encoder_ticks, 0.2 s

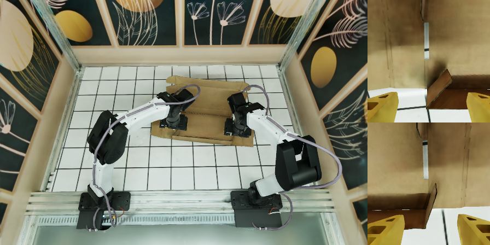R joints 17 85 54 -50 4 23, 272 -240 81, 19 -4 -98, -14 -99 1, 48. L joints -45 115 90 -56 -8 -37, 308 27 84, 20 -2 -98, -13 -99 -1, 62. Camera -167 -8 963, 49 -1 -87, -1 -100 0
2240,3011,2667,1485,2096,2309,48,1540,3361,3072,1411,1957,1628,62

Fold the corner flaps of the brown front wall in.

2239,3022,2626,1542,2092,2307,47,1539,3368,3027,1464,1959,1629,62
